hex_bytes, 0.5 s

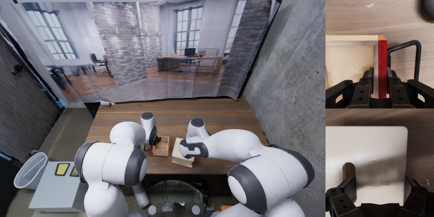R 161 975 469, -1 100 1, 96 1 -27, 66. L -102 991 532, 2 100 0, -99 2 11, 15. Camera 1089, -2 75 66, 100 3 0

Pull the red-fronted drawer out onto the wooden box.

8217F774C7FB8016F8B3184A8AA6307F97FE36BFF1
